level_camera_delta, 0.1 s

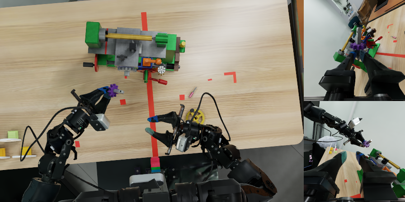R -11 1191 28, -96 -22 18, 25 -41 88, 24. L -129 1172 129, 65 21 73, 43 70 -58, 10. Camera 1470, 0 100 8, 100 0 0

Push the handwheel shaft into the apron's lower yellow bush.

R500500500500500500501 L505499495500504502490
